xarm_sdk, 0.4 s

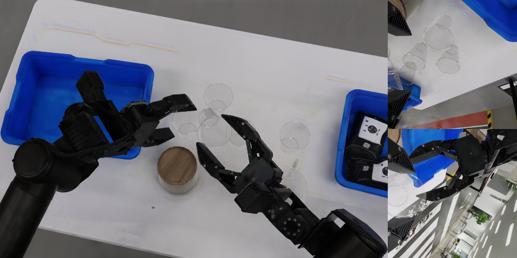R 487 63 227, 63 76 -17, 72 -49 49, 69. L 519 130 171, 49 -56 -66, 51 -44 74, 83. Camera 149 24 1138, 34 8 -94, 22 -98 0
right.set_servo_cartesian([486.7, 62.8, 226.5, 109.0, -59.0, 123.8])
right.set_gripper_position(563)
left.set_servo_cartesian([518.9, 130.2, 170.8, 131.8, 4.1, 44.8])
left.set_gripper_position(673)

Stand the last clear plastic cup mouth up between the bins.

right.set_servo_cartesian([541.1, 23.4, 194.5, 144.7, -63.3, 71.6])
right.set_gripper_position(503)
left.set_servo_cartesian([480.7, 132.4, 153.9, 132.7, -18.7, 36.0])
left.set_gripper_position(800)
